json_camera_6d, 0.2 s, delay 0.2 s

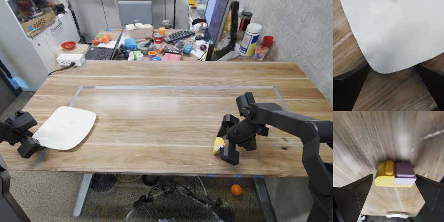R 198 130 692, -40 51 76, -26 73 -63, 77. L -510 119 710, 20 39 90, 76 51 -39, 86. Camera 622, -1 -68 -73
{"right": {"position": [0.198, 0.130, 0.692], "rotation": [0.879, 0.449, 0.161, -0.260, 0.734, -0.628], "gripper": 0.077}, "left": {"position": [-0.510, 0.119, 0.710], "rotation": [0.613, -0.766, 0.195, 0.764, 0.511, -0.394], "gripper": 0.086}}

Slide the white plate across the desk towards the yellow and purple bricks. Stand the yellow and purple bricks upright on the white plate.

{"right": {"position": [0.197, 0.133, 0.696], "rotation": [0.881, 0.448, 0.152, -0.264, 0.732, -0.628], "gripper": 0.057}, "left": {"position": [-0.459, 0.085, 0.740], "rotation": [0.710, -0.692, 0.129, 0.661, 0.592, -0.462], "gripper": 0.086}}
